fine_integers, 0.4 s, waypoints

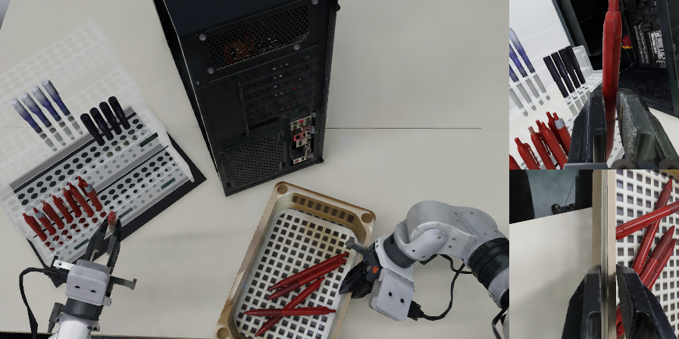R 213 -76 76, -33 56 -76, 29 82 49, 9. L 271 269 183, 98 -19 9, -15 -93 -33, 9. Camera 20 3 868, 45 8 -89, 5 -100 -7
21307,-7568,7563,-2598,-26030,-7832,857,27148,26878,18300,-19744,5437,-22385,916

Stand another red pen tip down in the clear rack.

21304,-7570,7560,-2586,-26033,-7821,0,28213,33426,17376,-19896,-2623,-21395,0
